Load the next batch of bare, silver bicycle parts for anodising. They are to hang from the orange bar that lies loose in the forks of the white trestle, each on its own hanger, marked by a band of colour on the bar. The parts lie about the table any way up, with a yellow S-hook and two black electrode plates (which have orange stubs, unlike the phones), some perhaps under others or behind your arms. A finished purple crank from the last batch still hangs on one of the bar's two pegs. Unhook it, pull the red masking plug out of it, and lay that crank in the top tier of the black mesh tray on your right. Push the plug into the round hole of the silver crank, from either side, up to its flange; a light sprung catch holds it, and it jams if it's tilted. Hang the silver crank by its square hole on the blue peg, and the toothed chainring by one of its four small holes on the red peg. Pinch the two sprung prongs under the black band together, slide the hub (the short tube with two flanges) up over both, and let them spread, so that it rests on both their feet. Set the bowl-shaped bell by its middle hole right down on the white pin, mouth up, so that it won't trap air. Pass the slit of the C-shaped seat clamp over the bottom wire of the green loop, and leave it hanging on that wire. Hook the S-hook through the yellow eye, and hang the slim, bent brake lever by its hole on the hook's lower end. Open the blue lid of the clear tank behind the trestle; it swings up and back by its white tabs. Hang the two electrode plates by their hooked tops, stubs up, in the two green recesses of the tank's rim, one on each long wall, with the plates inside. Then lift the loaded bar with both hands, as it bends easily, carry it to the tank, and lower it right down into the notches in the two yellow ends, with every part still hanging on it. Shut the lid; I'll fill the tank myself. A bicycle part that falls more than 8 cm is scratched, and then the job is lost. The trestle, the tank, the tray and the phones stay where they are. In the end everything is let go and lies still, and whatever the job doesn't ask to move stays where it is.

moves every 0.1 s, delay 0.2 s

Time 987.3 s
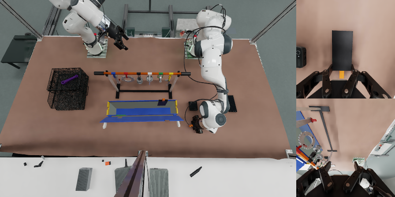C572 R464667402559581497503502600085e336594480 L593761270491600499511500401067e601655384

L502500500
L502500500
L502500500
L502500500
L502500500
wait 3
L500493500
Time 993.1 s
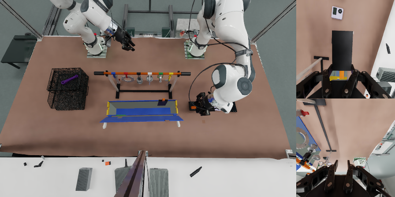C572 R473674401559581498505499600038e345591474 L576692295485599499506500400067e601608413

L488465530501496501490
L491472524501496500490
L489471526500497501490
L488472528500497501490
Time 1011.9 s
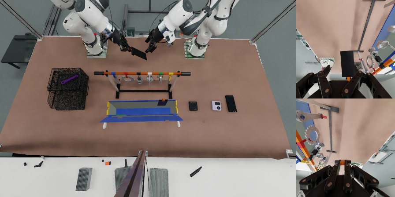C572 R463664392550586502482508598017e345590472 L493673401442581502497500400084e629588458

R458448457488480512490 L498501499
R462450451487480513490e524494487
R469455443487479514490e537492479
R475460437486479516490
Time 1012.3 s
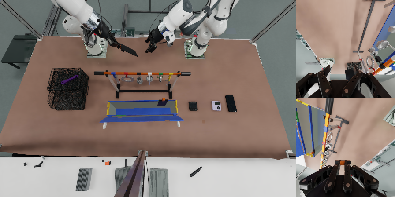C572 R449646382543590503461516591017e344591472 L493673401442581502497500400084e629588458

R483470436488481516490
R489477438489484515490
R492482443490486514490
R493485445490486513490
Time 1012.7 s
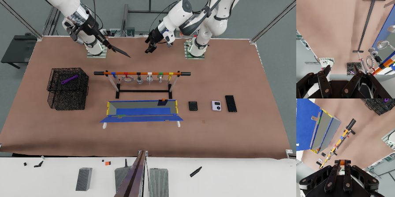C572 R442634367534594500441522578017e352589466 L493673400442581502497500400084e629588458

R493486445490486513490
R493487448491487513490
R495491447490487513490
R496494445490487513490
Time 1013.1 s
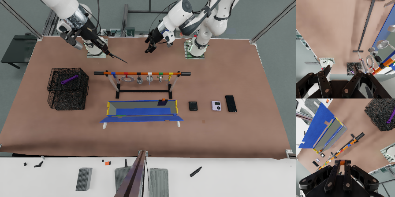C572 R442630354527596496428523565017e364589457 L493673400442581502497500400084e629588458

R497497446490488513490
R497502445491488513490
R498506444491487513490
R498508445491487512490
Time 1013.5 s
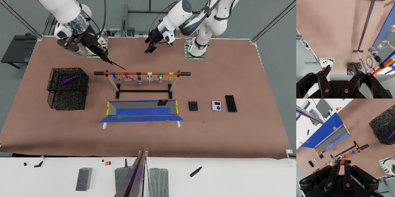C572 R442629340520598491417521552017e375592449 L493673400442581502497500400084e629588458

R500512446491488511490
R502516447492488510490
R503518447492488510490
R502513459493492507490
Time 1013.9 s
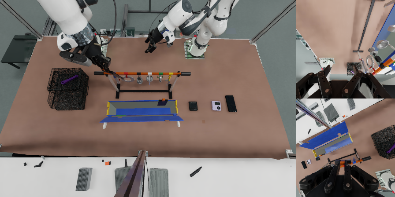C572 R443632327512598486408516537017e384597440 L493673400442581502497500400084e629588458

R503516459493492506490
R505519459493492506490
R505523456492490506490
R503520462493493505490
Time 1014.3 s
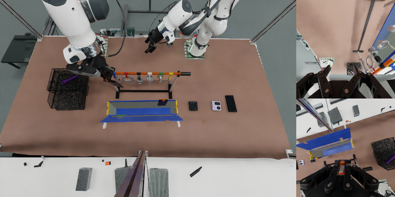C572 R445638317507598482404511525017e391602433 L493673400442581502497500400084e629588458

R503524462493493505490
R503527463493492505490
R504530461493491506490
R501524468494493505490
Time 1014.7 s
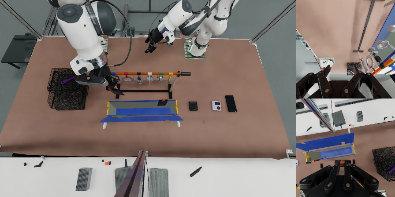C572 R447646308504597477401508515017e395606429 L493673400442581502497500400084e629588458

R501528468494494505490
R501530468493493505490
R501534466493492506490
R499528472494494505490
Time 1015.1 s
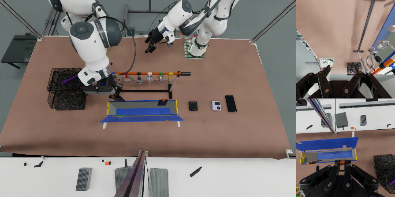C572 R449655300503596474400504506017e397610425 L493673400442581502497500400084e629588458

R496533479496497504490
R494537485496499503490
R492537490497500502490
R491543493498500502490e494496501
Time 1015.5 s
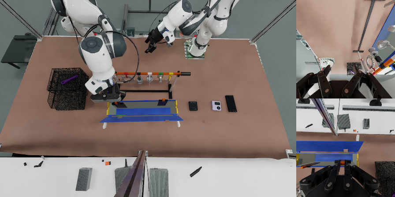C572 R451665294502596471400502501017e400613423 L493673400442581502497500400084e629588458

R491543495498500502490
R491541496
R491529497498501502490
R491523496498502502490
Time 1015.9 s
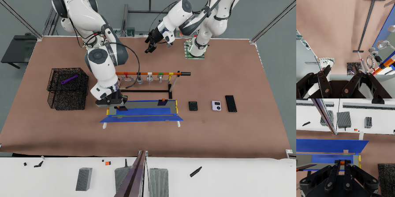C572 R451677293502596470400502499017e400614422 L493673400442581502497500400084e629588458

R493519495498502502490
R493518493497502502490
R494518492497502501490
R494516492497502501490
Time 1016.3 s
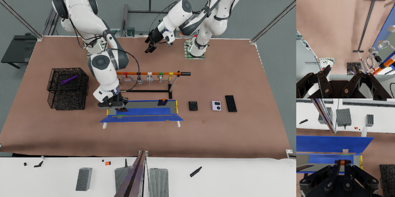C572 R450684292501596471400501499017e400615422 L493673400442581502497500400084e629588458

R494514493498502501490
R494512494
R494511494
R495511494
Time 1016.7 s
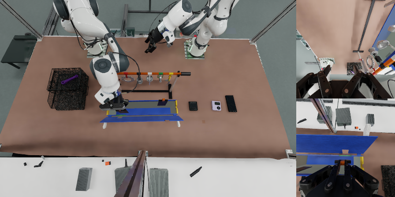C572 R450688291501596470400501499017e401616421 L493673400442581502497500400084e629588458

R495509494
R495507495
R495505496
R495503496
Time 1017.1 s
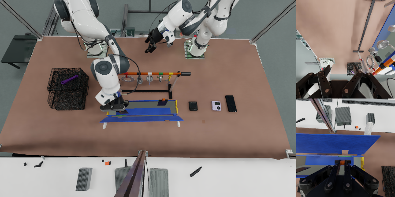C572 R450690291500596470400500499017e401616420 L493673400442581502497500400084e629588458

R495502497
R495502497
R495502498
R496501499
